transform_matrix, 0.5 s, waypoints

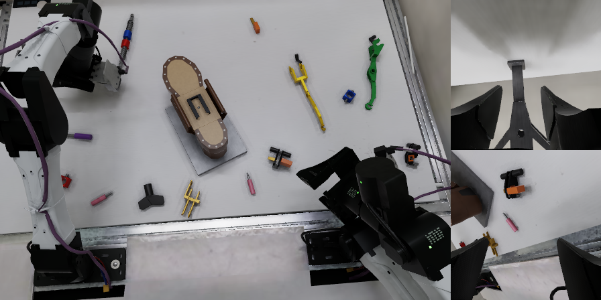R 125 -222 101, 64 23 -73, -51 -58 -63, 86. L 474 375 48, 0 48 -88, -99 15 8, 50. Camera -30 -28 804, 33 -1 -94, -7 -100 -1
right matrix: 0.575 -0.512 0.639 0.125 -0.778 -0.583 0.233 -0.222 0.253 -0.631 -0.733 0.101; gripper: 0.086
left matrix: -0.164 -0.986 0.003 0.474 -0.864 0.145 0.481 0.375 -0.475 0.076 -0.877 0.048; gripper: 0.050

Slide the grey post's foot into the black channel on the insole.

left matrix: -0.127 -0.989 0.074 0.483 -0.861 0.147 0.487 0.403 -0.493 -0.002 -0.870 0.039; gripper: 0.046
